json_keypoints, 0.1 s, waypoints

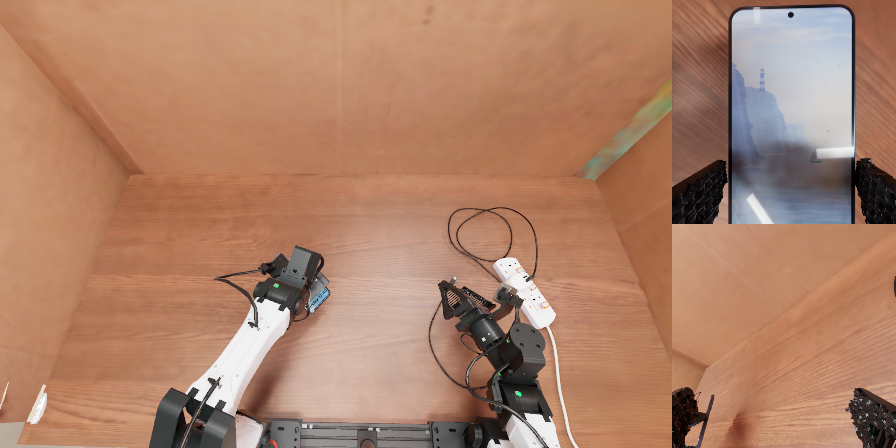R 301 -198 199, 90 37 -23, 10 -69 -71, 93. L 327 148 120, 38 -5 -93, 64 -70 30, 75. Camera 70 56 934, 47 2 -88, 1 -100 -2
{"right": {"points": [193.1, -242.4, 226.5, 295.3, -159.0, 239.0, 306.8, -237.2, 158.5]}, "left": {"points": [281.8, 153.0, 231.1, 357.7, 113.9, 134.2, 296.2, 181.2, 105.8]}}

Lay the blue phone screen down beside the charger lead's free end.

{"right": {"points": [210.9, -228.6, 240.8, 305.9, -138.0, 259.4, 322.0, -207.0, 171.7]}, "left": {"points": [277.3, 128.1, 277.9, 348.7, 86.2, 186.9, 317.2, 123.6, 161.6]}}
